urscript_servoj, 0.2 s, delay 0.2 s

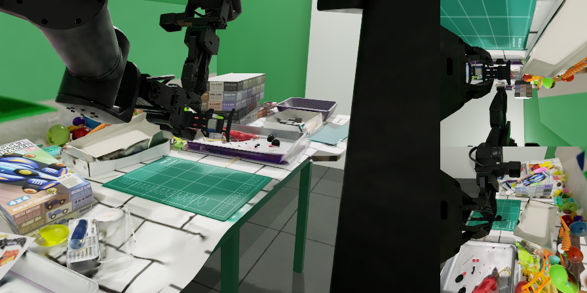R joints -56 -32 80 -89 -129 55 -43, 299 6 166, -17 38 -91, 39 -82 -42, 23. L joints 17 35 -25 -99 93 32 -6, 261 17 114, 39 -82 -42, 18 -38 91, 42. Camera -387 486 307, 73 -61 -30, -64 -77 0
servoj([-0.9786, -0.5541, 1.4005, -1.5600, -2.2570, 0.9542, -0.7530]) # right
rq_move(193) # right
servoj([0.2944, 0.6047, -0.4366, -1.7221, 1.6249, 0.5542, -0.1027]) # left
rq_move(143) # left

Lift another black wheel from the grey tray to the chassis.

servoj([-0.9675, -0.5399, 1.4057, -1.5623, -2.2506, 0.9371, -0.7595]) # right
rq_move(255) # right
rq_move(255) # left
